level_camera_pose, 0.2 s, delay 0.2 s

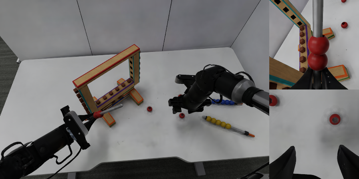R 170 583 284, -12 99 7, 99 12 5, 53. L -152 538 236, 53 48 70, 45 54 -71, 10. Camera 704, -1 84 54, 100 1 0
R542646321488599507599512505053 L462634309553548570545554429010

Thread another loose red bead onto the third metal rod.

R550662328500600499599500487053 L462634309553548570545554429000
